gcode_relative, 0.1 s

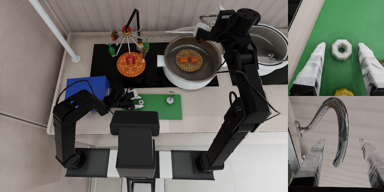R 528 -285 406, 97 9 -21, 21 2 98, 53. L 299 11 31, 25 -79 -57, -95 -30 1, 47. Camera 9 -31 844, 37 2 -93, 3 -100 -1

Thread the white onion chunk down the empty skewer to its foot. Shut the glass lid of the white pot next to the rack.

T1 G91 G1 X0.0 Y0.0 Z0.0 A0.0 B0.0 C0.0 S51.9
T2 G91 G1 X0.0 Y-1.0 Z-1.8 A0.0 B0.0 C0.0 S45.7
